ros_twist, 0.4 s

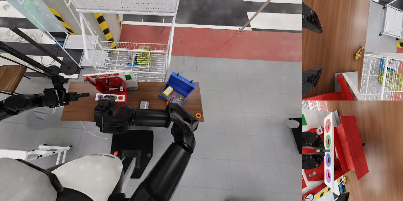R 419 20 254, 56 25 -79, -4 96 28, 6. L 458 272 157, 40 4 -92, 13 -99 1, 77. Camera 240 -253 854, 26 0 -97, 2 -100 0

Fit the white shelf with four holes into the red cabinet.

right_twist: {linear: {x: 0.042, y: 0.034, z: -0.063}, angular: {x: -0.14, y: -0.01, z: 0.10}}
right_gripper: {position: 0.000}
left_twist: {linear: {x: 0.000, y: 0.000, z: 0.000}, angular: {x: 0.00, y: 0.00, z: 0.00}}
left_gripper: {position: 0.077}
